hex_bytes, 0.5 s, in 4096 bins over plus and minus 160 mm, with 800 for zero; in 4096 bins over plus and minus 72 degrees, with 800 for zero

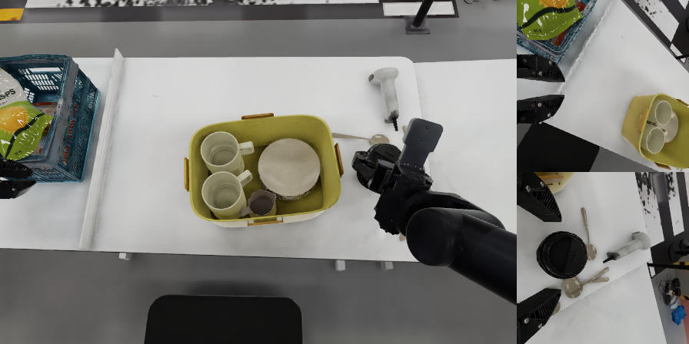R 257 718 282, 23 78 58, 93 0 -37, 97. L -499 603 217, 44 87 24, 47 1 -88, 20. Camera 845, -5 94 35, 100 5 0

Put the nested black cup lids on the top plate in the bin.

61A7E7A99800800800003800800800800800800CC1
